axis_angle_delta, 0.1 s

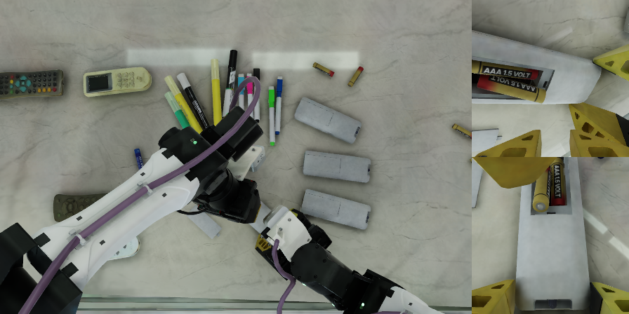R 185 -58 14, 52 53 -67, 72 -70 1, 44. L 213 -2 61, -28 -34 -90, -27 -87 42, 17. Camera 151 -1 847, 20 1 -98, 0 -100 -1

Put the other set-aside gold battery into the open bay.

right position: 0.0 0.0 0.0; rotation: -0.01 -0.26 -0.97 0.1; gripper: 3.5
left position: -0.5 -1.0 -0.4; rotation: -0.35 -0.07 -0.93 21.7; gripper: 1.7
